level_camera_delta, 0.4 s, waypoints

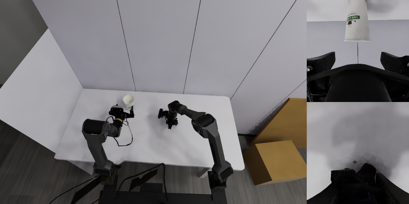R 103 1059 553, -4 100 3, 22 -2 97, 37. L -211 921 601, 14 27 95, -99 0 14, 99. Camera 1077, -2 82 57, 100 2 0

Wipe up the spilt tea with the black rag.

R471494506504500502497 L500500500500500500501
